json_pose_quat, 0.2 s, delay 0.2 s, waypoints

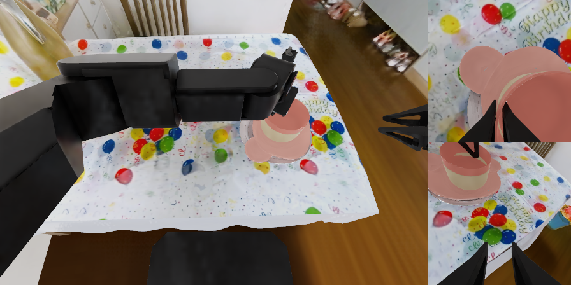R 465 -368 123, 56 61 -56, 82 -51 26, 29. L 547 -118 89, 36 -23 -90, -52 -85 1, 7. Base. Camera 215 25 473, 50 0 -86, 0 -100 0
{"right": {"position": [0.465, -0.368, 0.123], "rotation": [0.120, -0.742, -0.478, -0.454], "gripper": 0.029}, "left": {"position": [0.547, -0.118, 0.089], "rotation": [0.063, 0.940, -0.264, 0.209], "gripper": 0.007}, "base": [0.000, 0.000, 0.000]}

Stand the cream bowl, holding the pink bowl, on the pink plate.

{"right": {"position": [0.464, -0.368, 0.122], "rotation": [0.115, -0.740, -0.481, -0.455], "gripper": 0.030}, "left": {"position": [0.549, -0.118, 0.079], "rotation": [0.063, 0.940, -0.262, 0.209], "gripper": 0.028}, "base": [0.000, 0.000, 0.001]}
